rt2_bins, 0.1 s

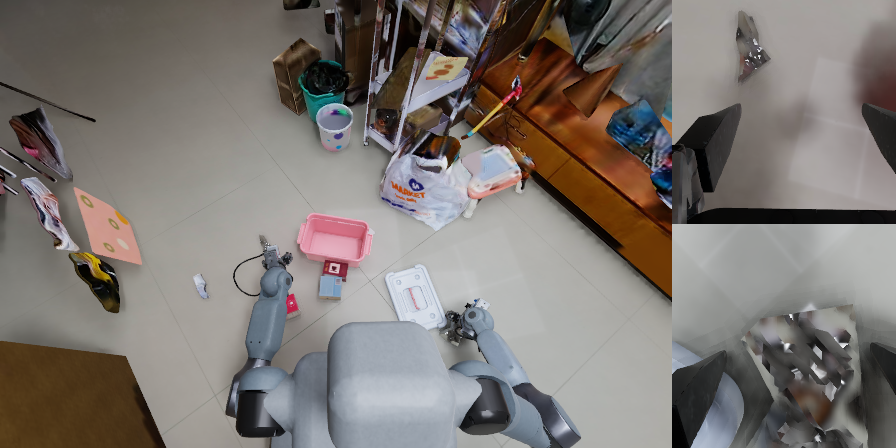R 244 -437 7, 12 -8 -99, -62 -78 -1, 90. L 520 308 137, 60 15 -79, 26 -97 2, 75. Camera 32 57 1492, 42 0 -91, -2 -100 -1

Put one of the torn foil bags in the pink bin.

0 128 129 128 128 128 128 44 141 143 116 126 136 140 88
